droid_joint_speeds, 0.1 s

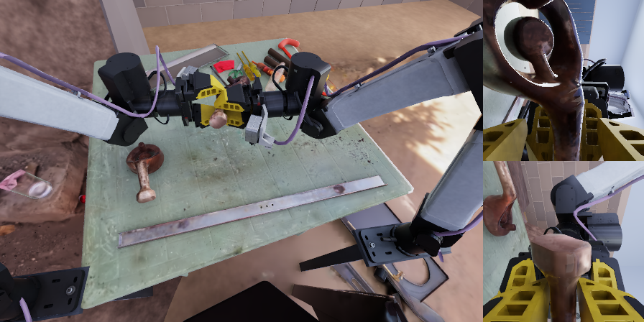R joints 39 112 54 54 -51 -91, 293 1 171, 0 100 -4, 2 4 100, 21. L joints -36 119 60 58 54 -92, 324 0 166, 1 -100 0, 3 0 100, 55. Camera -35 17 481, 52 -12 -85, -14 -99 6

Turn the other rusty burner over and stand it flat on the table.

[0.00, 0.00, 0.00, 0.00, 0.00, 0.00, 1.00, 0.00, -0.01, -0.01, -0.01, 0.02, 0.00, 0.45]
